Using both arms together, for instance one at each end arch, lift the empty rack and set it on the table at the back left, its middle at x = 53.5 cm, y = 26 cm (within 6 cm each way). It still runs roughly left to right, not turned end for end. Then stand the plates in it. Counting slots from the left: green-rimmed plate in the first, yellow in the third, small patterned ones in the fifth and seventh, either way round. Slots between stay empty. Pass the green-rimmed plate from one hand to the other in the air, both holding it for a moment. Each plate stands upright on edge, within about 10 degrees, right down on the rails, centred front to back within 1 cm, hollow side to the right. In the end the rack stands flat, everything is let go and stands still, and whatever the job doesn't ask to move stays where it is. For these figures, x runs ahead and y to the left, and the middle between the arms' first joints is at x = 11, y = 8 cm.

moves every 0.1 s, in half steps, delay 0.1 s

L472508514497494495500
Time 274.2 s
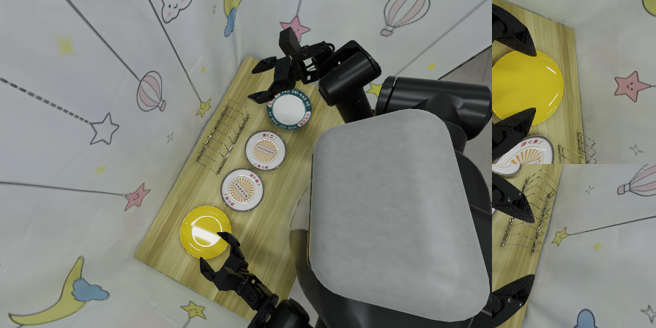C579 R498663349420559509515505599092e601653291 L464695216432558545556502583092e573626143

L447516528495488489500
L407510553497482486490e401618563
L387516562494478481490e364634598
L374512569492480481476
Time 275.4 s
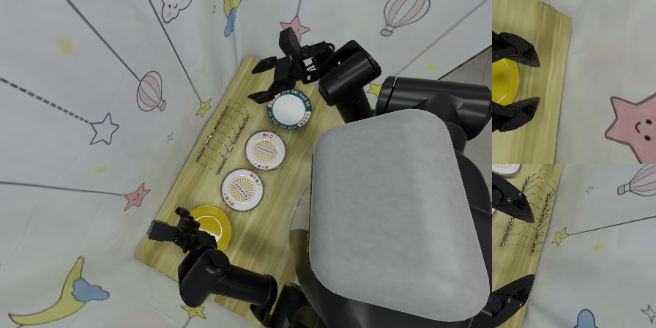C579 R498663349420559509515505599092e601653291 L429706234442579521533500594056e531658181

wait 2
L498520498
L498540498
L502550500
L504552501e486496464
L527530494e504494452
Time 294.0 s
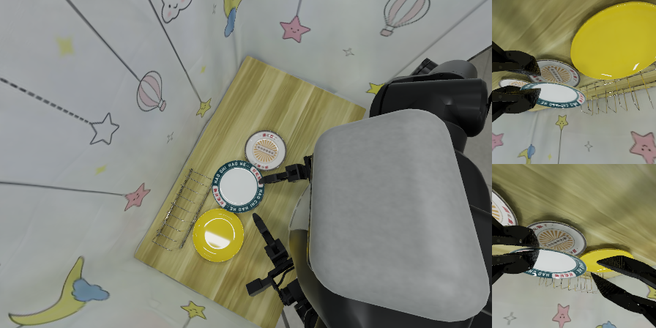C579 R512699269418555485446417490005e626625325 L507693239456552573474415545022e575610132

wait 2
L495510513
L489520525
L487526532
L485526534
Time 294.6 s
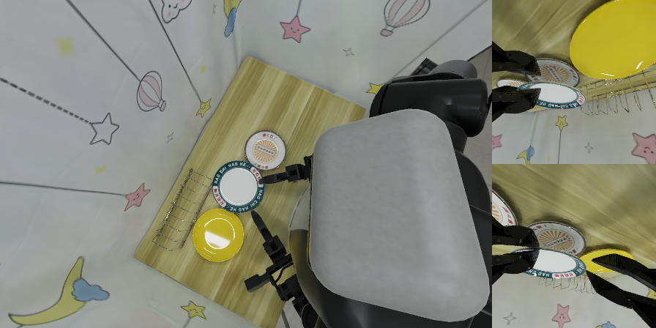C579 R512699268418555485446416490005e626625325 L505696243456552573474415545022e574615135

L485522532
L484520530
L492512518502500498477
L497504507502500498477e489510498
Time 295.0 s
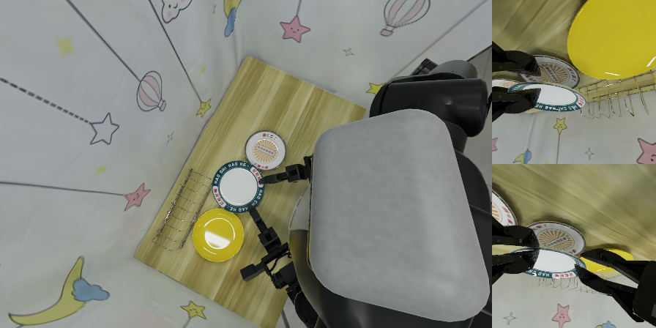C579 R512698268418555485446416490005e626625325 L502699248456552573474414544015e573621138

L502504502500500500485e492502493
L502504502
hold
hold
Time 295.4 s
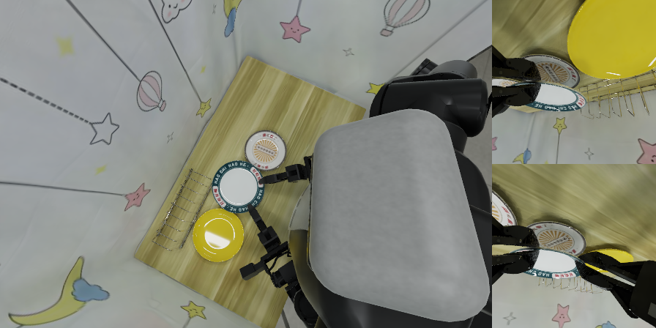C579 R512699268418555485446416490005e626625325 L502699248456552573474414544005e572622138

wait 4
R498500500500500500522
R500500498500500500522
R500500500500500500518
R502502502500502498508 L498496500
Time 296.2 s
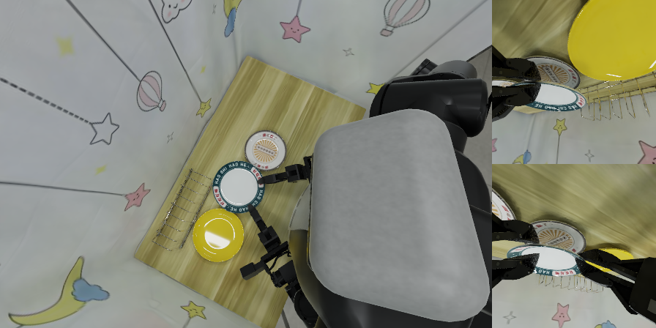C579 R512698268417554485446416490023e626626324 L502700248456552573473415545005e572622138

R502504502 L498496500
R502506502 L498496502
R504506501 L498496502
R504506501 L498496500
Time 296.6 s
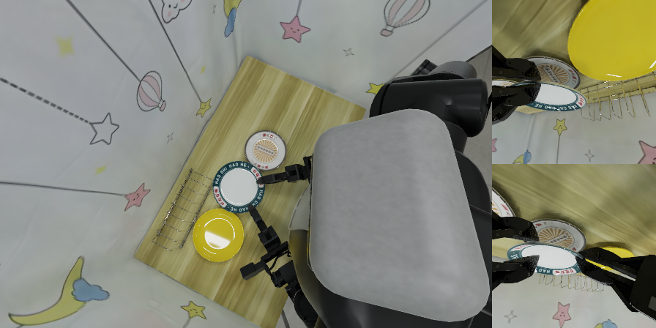C579 R511698268417554485447416491025e626625325 L502700248456552573473415545005e572622138

R528494506 L498496500
R549480510 L498496500
R578504528504510499500 L492490481494500511496
R594532545506520501500 L484482463491500523496
R603558559503530497500 L479476441485498532496
